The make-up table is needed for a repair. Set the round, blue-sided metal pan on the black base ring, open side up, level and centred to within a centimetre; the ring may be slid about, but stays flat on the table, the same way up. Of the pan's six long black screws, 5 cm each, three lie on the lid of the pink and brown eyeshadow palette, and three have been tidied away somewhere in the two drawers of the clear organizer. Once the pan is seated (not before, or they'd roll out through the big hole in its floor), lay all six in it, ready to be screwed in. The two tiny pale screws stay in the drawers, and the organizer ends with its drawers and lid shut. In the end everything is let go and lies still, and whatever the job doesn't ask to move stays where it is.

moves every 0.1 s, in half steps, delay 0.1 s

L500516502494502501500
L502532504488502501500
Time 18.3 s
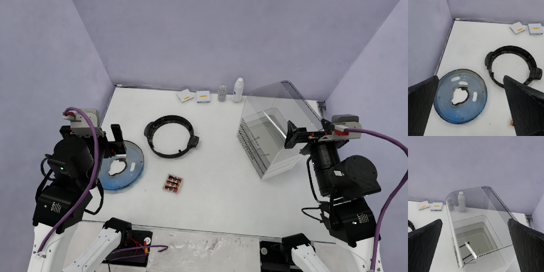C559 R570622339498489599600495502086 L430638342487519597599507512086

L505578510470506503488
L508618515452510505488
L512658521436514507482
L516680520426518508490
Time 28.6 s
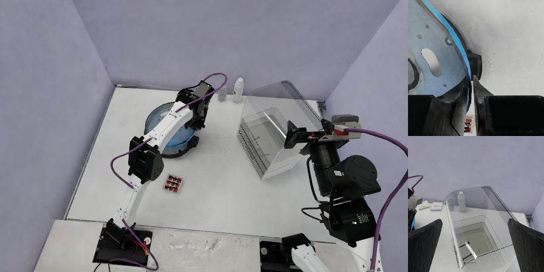C559 R570622339498490599600495502086 L496711390502592539597508477005

L476530482494500521495
L478526484496502521495
L478526484496502521495
L480524486496502519495
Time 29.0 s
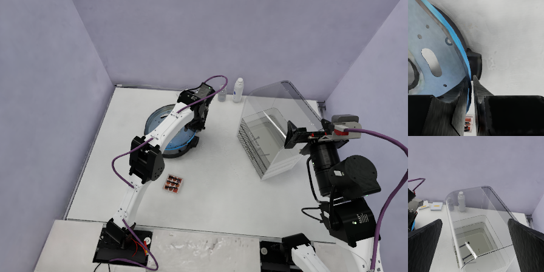C559 R570622339498490599600495502086 L495713389500593538597509478005

L481518488498502518495
L483516490498502516495
L485514492497502512495
L491508491497504508495
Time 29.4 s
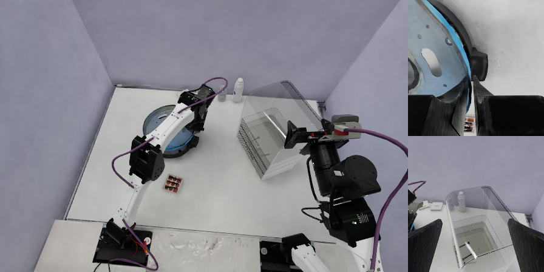C559 R570622339498490599600495502086 L493714389496593538597513479005

L495508492497504506495
L498504496
hold
hold
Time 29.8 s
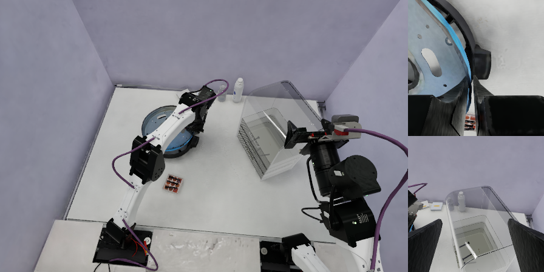C559 R570622339498490599600495502086 L492715388493593537596516478006

hold
L504498504
L505494506
L505492506
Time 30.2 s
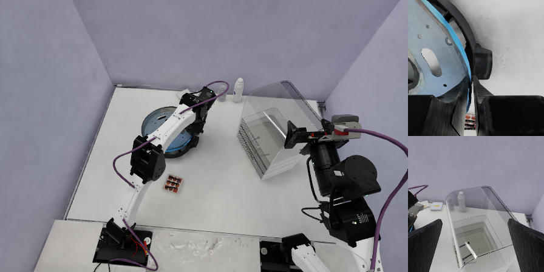C559 R570622339498490599600495502086 L492716388492593535596517477006

L504492504
L502496502
hold
hold
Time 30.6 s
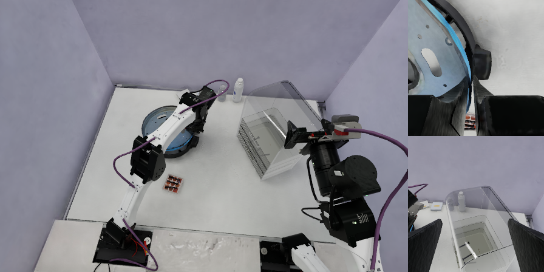C559 R570622339498490599600495502086 L492715388492593536596517477006

L502508498
L506516495
L506524495
L503528494
L504526498
L504520500
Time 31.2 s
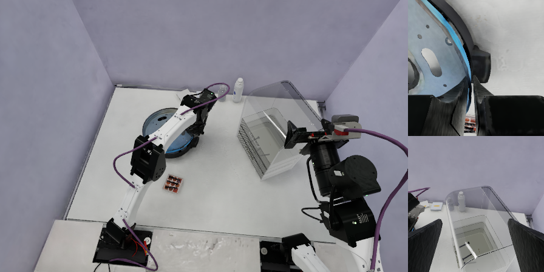C559 R570622339498490599600495502086 L492720387491593535596518476006

L504504504506498497495
L504498502506500495495
L506494497
L504492496
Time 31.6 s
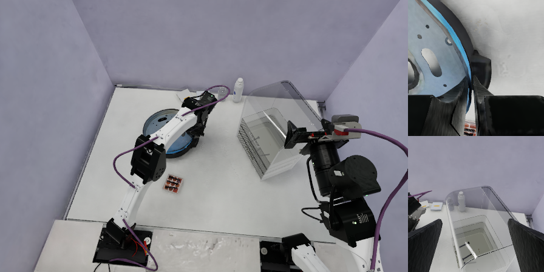C559 R570622339498490599600495502086 L492722388490593536595519477006

L505490493
L503490492
L503490492
L503490492
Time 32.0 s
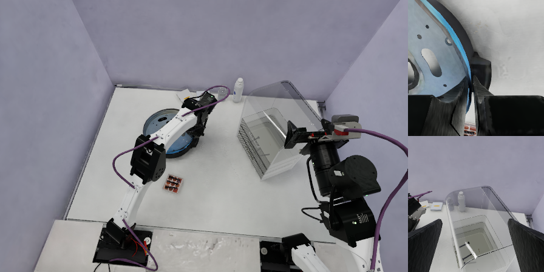C559 R570622339498490599600495502086 L492723388491592537595519477006

L506490495
L506490497
L504492498
L504492498
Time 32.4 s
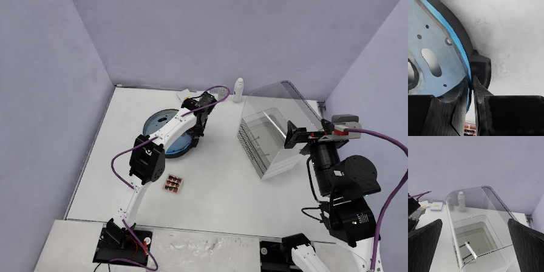C559 R570622339498490599600495502086 L492722388491593537595518476006

L504494500
L502496500
hold
hold
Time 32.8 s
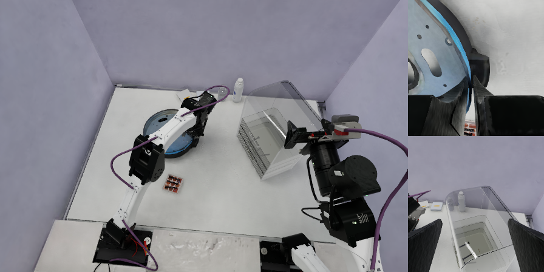C559 R570622339498490599600495502086 L493722387493593536596517476006

L500498502502498500514
L500498502502498500509
L500498502502498500508
hold
L500510500
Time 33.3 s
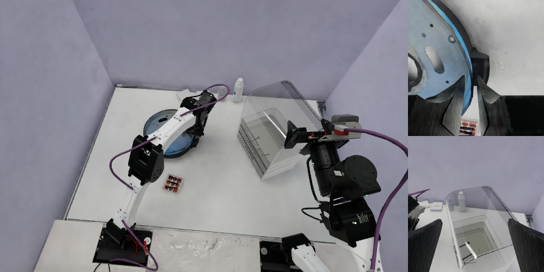C559 R570622339498490599600495502086 L493720387493592538596516476015

L498512500
L498512500
L500496500498500502509
L502480500498500502509
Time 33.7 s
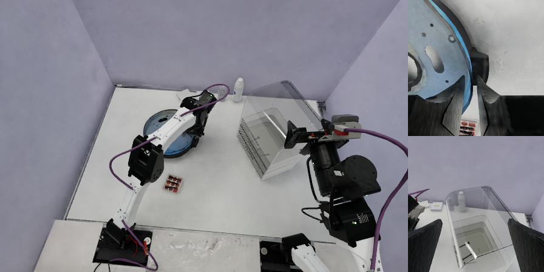C559 R570622339498490599600495502086 L493720387493592538596516477016

L504442500498500502507
L508414497
L500430484494508505500
L484468461487514511500
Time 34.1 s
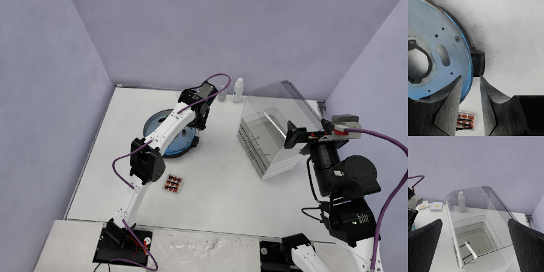C559 R570622339498490599600495502086 L496705390498590544597513478023

L462516430482540520500
L457520418490566517500
L461496414503590506500
L481466436517604488500
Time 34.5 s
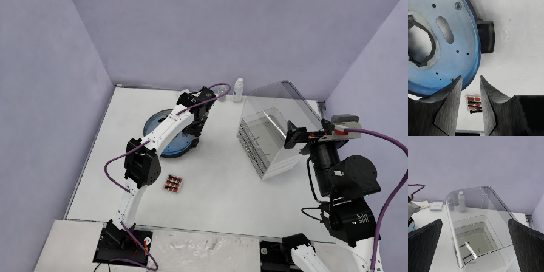C559 R570622339498490599600495502086 L488709377493594533590520461023

L495468450522608482500
L497488450518610484500
L494512440515612490495
L491522433513616493495
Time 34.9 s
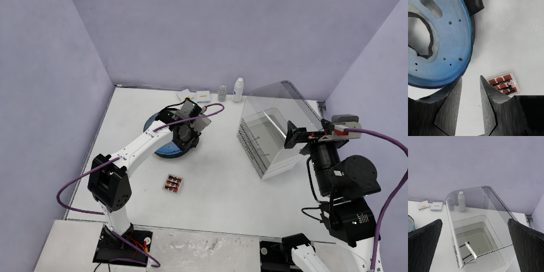C559 R570622339498490599600495502086 L483703364512592538569520430023

L491524435513618493495
L494520438513618491500
L499526450511614491500
L501536452509610491500
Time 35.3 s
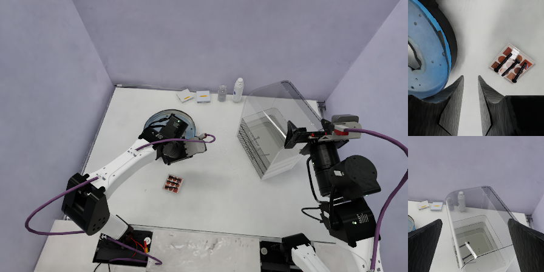C559 R570622339498490599600495502086 L476707348532590528519523405018

L505548455501592494500
L506558459494576497500
L507568467484550500500
L503582470474532505500
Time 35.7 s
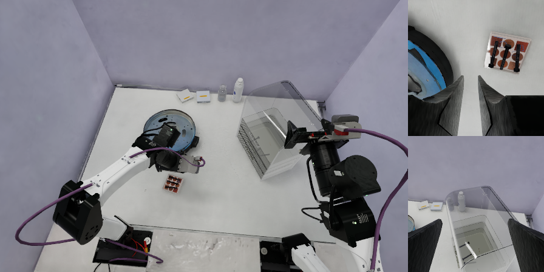C559 R570622339498490599600495502086 L474712340540590515481524405018

L501584474470518505500
L500580478471510507500
L502554484478508500500
L505534489484506498500
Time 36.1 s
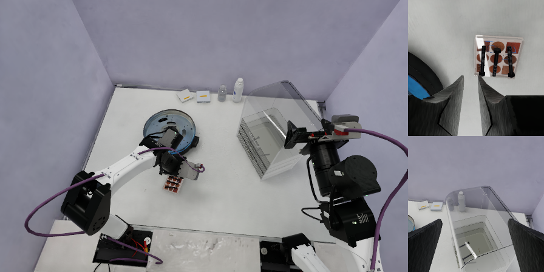C559 R570622339498490599600495502086 L473721338536593504472514405018

L507524489487506495500
L505522489487504495500
L505522489485504495500
L505522489485504495500
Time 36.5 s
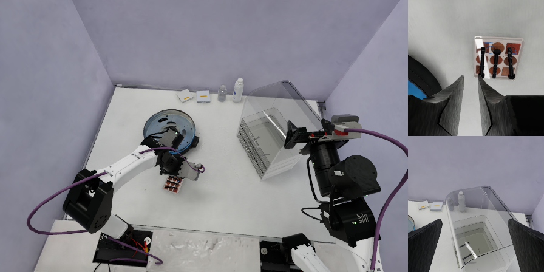C559 R570622339498490599600495502086 L473722338536593502471514405018

L505520489487504495500
L503510492492502497500
L503502494
L502500496
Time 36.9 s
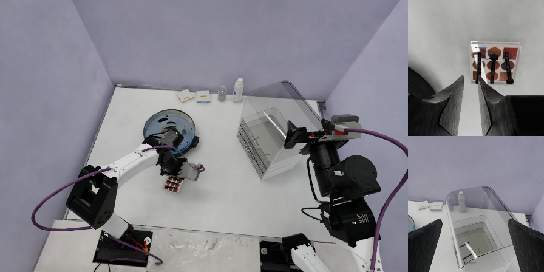C559 R570622339498490599600495502086 L474724337537593497470509405018

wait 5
L496506498
L496510496498500502500
L496514496496500504500
L495520494494500505500
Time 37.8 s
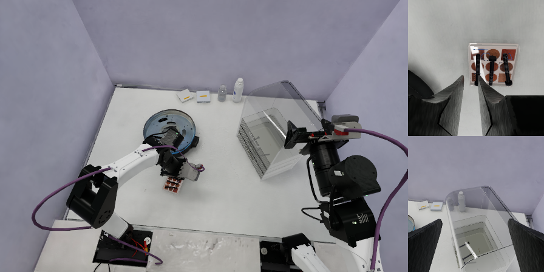C559 R570622339498490599600495502086 L474725336538593496470508405018

L493522495494500505500
L493520495494500505500
L493518495494500505500
L493520495494500505500
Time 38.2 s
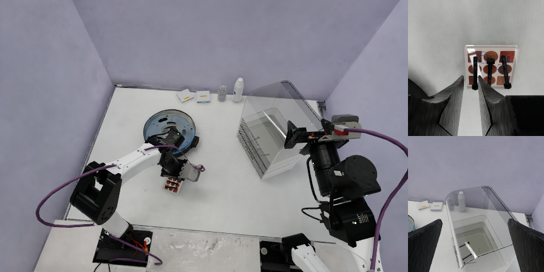C559 R570622339498490599600495502086 L473727336536593493470504405018

L495518494494500505500
L495516494494500505500
L495514494
L495514494496500504500
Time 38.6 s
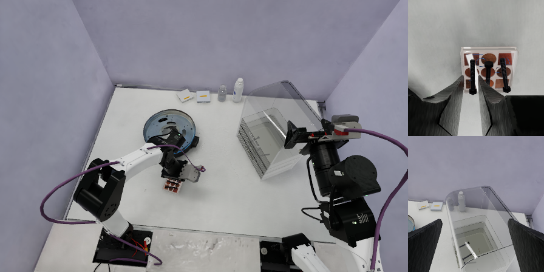C559 R570622339498490599600495502086 L473730335534593490470501405018

L500500500500500500500
hold
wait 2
L500500500500500500482
L500500500500500500482
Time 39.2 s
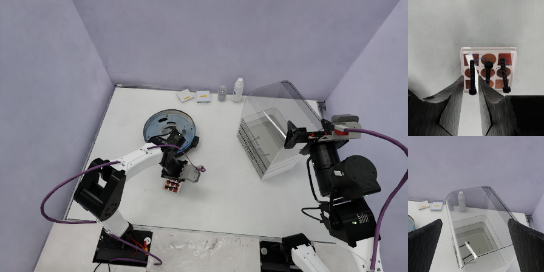C559 R570622339498490599600495502086 L473730335534593489470500405014

L502500504502500500490
L503500508504500500495
L503500508504500500495
L503500508504500500495
L503484510510500495495
L505466510515500492495
L508420515530500483495
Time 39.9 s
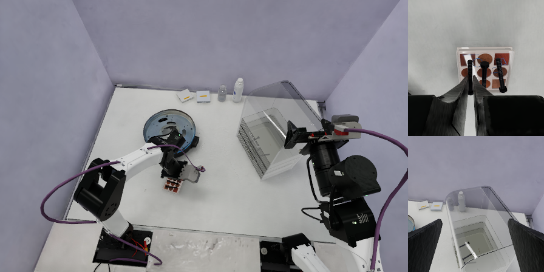C559 R570622339498490599600495502086 L473730334534593489470500405005

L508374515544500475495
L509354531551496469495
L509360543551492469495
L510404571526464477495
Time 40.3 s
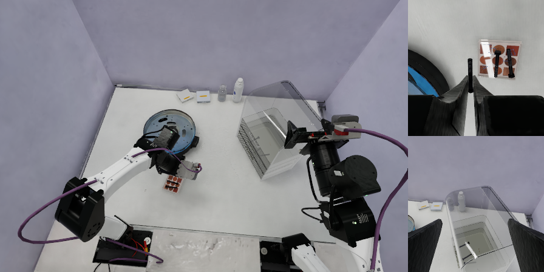C559 R570622339498490599600495502086 L475714338546588509472524407002

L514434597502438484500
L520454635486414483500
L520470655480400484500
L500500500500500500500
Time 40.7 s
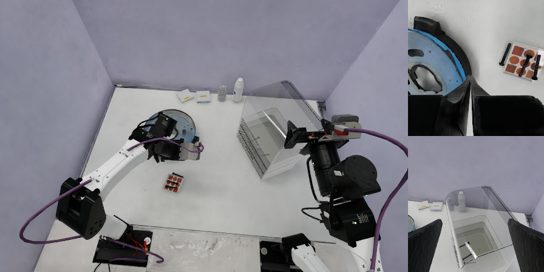C559 R570622339498490599600495502086 L478705353549584523498528404000

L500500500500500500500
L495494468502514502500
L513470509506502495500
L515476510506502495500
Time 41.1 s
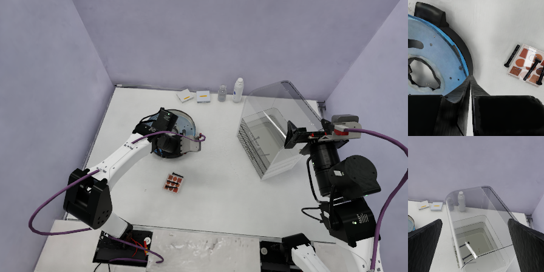C559 R570622339498490599600495502086 L477707356546586524504525403000

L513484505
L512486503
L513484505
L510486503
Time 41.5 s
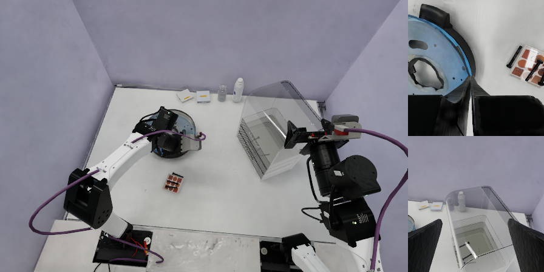C559 R570622339498490599600495502086 L477706357546585525504526403000

L506490501
L504496498
L504498498
hold
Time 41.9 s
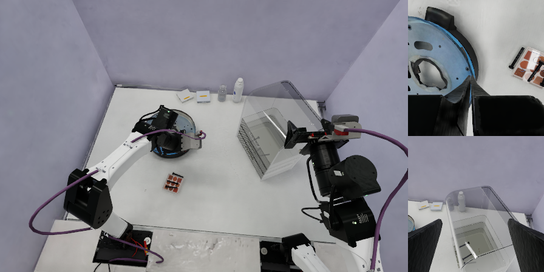C559 R570622339498490599600495502086 L478705357547584526504527404000

L505504487500508504514
L506510479503514510506
L510528457507532525507
L505546437508546539500
L495566432505546546505
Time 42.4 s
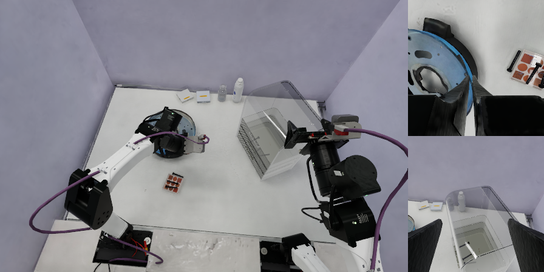C559 R570622339498490599600495502086 L482705354547585523494529404005

L481578438499540548500
L467586457490524543500
L463598470482512540500
L459596478479504534500
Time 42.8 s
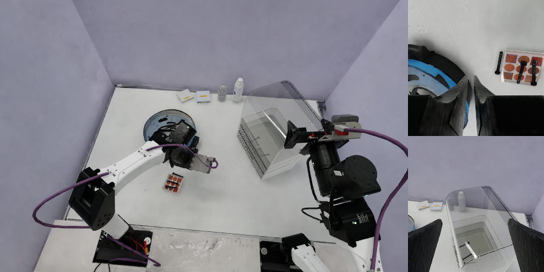C559 R570622339498490599600495502086 L484714345537592513470525408008

L462582480481502528500
L464550484490500521500
L468530487494500515500
L470520487497500512500
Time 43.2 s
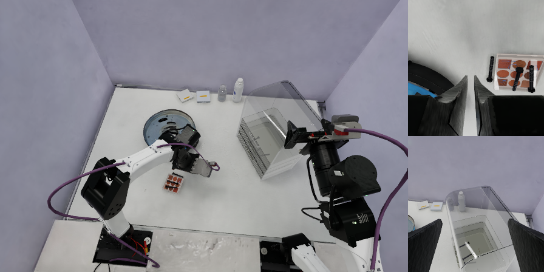C559 R570622339498490599600495502086 L483723344528596506467515407008

L471520489497500512500
L472520487497500512500
L473518489497500512500
L475516491497500510500
L483508494499500508500
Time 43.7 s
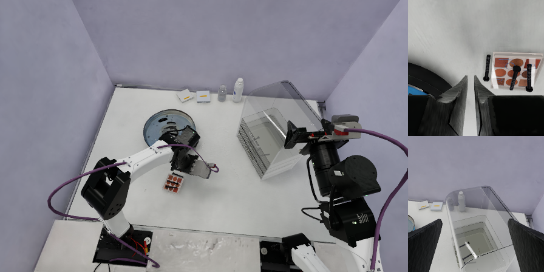C559 R570622339498490599600495502086 L481725343526597505467514407008

L490504497
L496502496
hold
hold
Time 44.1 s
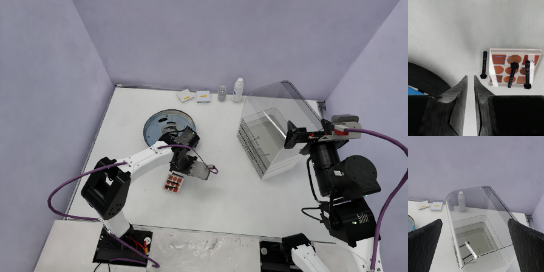C559 R570622339498490599600495502086 L479725342523597505466513407008

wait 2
L493512491492500505500
L486522481485500512500
L484530480483500514500
L488530483485500514500
L495520492493500507500
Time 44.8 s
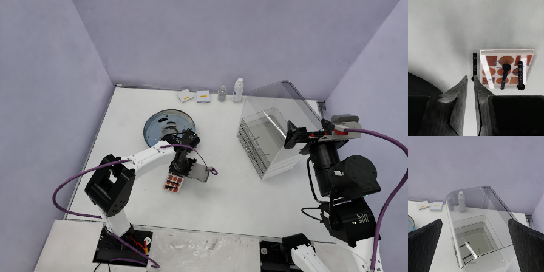C559 R570622339498490599600495502086 L477729340517599498466504406008

L500516500
L504508504
L504506504
L504506504
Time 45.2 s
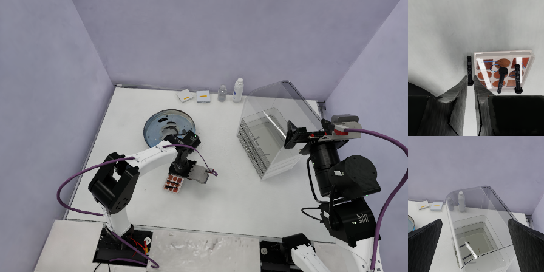C559 R570622339498490599600495502086 L476731339515599496466501406008

L504506504
L504504504
L504506504
L504506504
L504504504
L504498504
L504492504
L504492504
L505492506
L505496506
L505500506
L505504506
L505506506
L505506506
L505506506
L505506506
L505506506
L505506506
L505506506
L505506506
L505506506
L505494506
L505482506
L505482506
L505482506
L505482506
L505482506
L504482504
L500486502
L498492498
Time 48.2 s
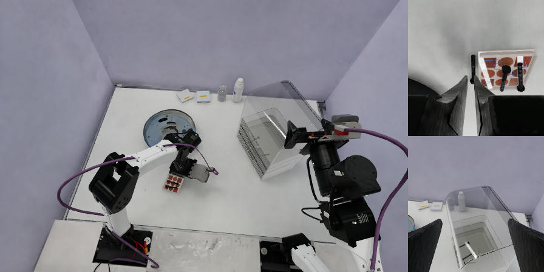C559 R570622339498490599600495502086 L477730340515599497466502406008

L498496498
L500496498
hold
L502496502
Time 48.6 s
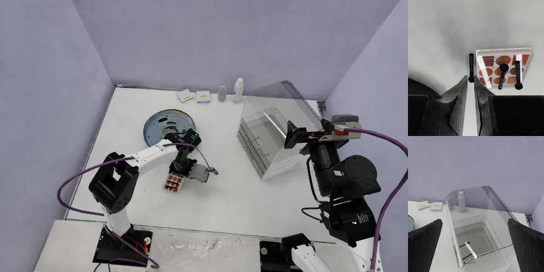C559 R570622339498490599600495502086 L476730339514599495466501406008

L502496502
L502496502
L502496502
hold
L500496502
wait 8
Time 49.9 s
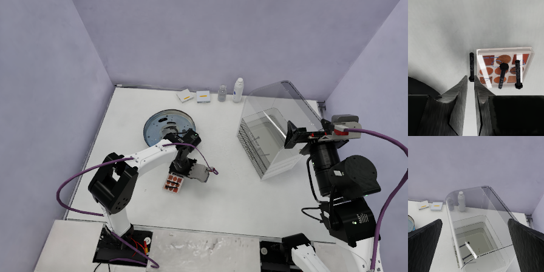C559 R570622339498490599600495502086 L476729339515599496466501406008

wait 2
L502506500
L502512500496500502500
L502516500
L500522502494500505500
L500526500492500505500
L500530500493500507500
L500532498491500507500
L498532496491500507500
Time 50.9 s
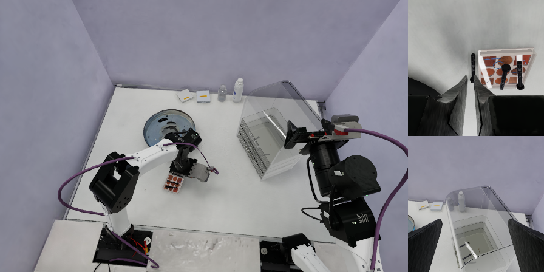C559 R570622339498490599600495502086 L477730340515599496466501406008

L498532498491500507500
L497532494491500507500
L497534494491500507500
L495534494491500507500
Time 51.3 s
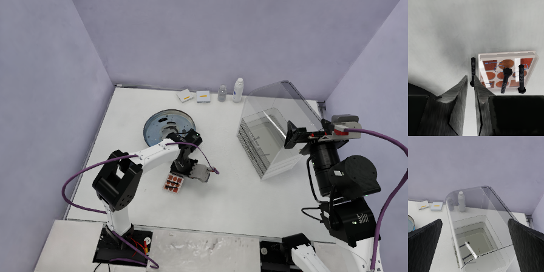C559 R570622339498490599600495502086 L477732340513599494466498406008

L495534494491498507500
L495534494491500507500
L495534494491500507500
L495538492491500509500
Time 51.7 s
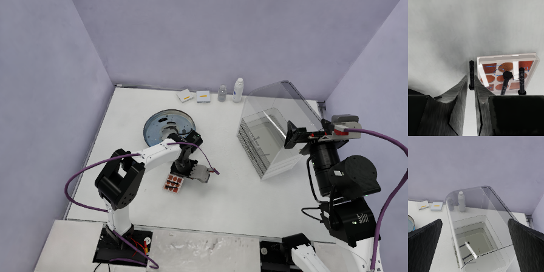C559 R570622339498490599600495502086 L476733339512599492466497406008

L500500500500500500500
hold
L498500500
hold
L500500498500500500512
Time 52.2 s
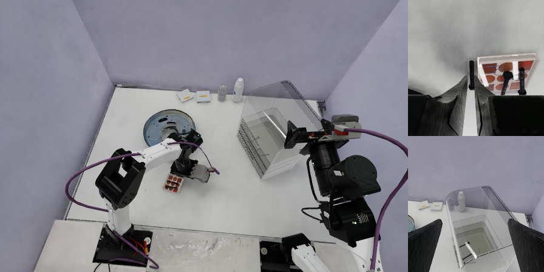C559 R570622339498490599600495502086 L476733340511599492466496406008

L500500498500500500512
L500500498500500500509
hold
hold
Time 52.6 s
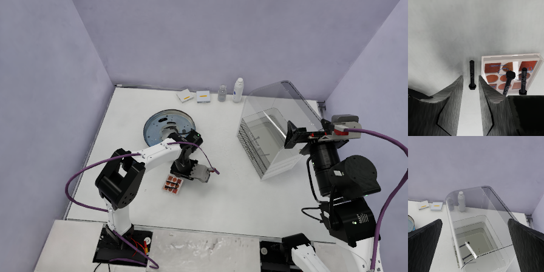C559 R570622339498490599600495502086 L476733340512599492466496406019

hold
L498506498498500502489
L498508498498500502489
L498512498496500502492
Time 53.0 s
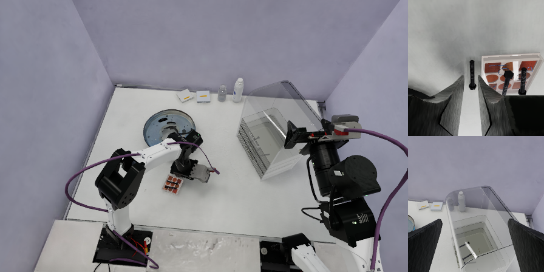C559 R570622339498490599600495502086 L476733340512599492466497406013

L498514496
L498516496494500505500
L498520496494500505500
L495524494492500505500
L495528494493500507500
L495532492491500507500
L495534492489500509500
L493536493489500509500
